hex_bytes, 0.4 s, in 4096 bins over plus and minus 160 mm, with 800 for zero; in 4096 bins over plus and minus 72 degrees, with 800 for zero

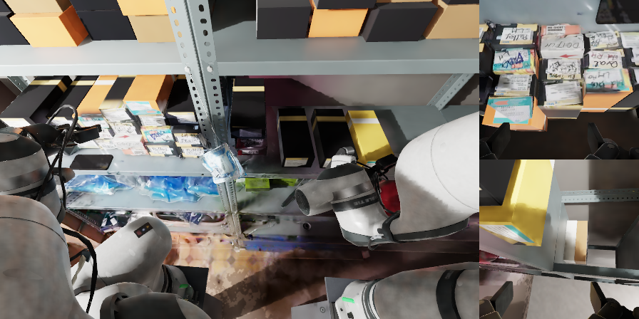R 451 599 377, 89 21 41, 20 -98 9, 89. L -450 432 431, 7 54 84, -100 0 8, 89. Camera 711, -3 81 58, 100 4 0

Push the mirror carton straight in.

done
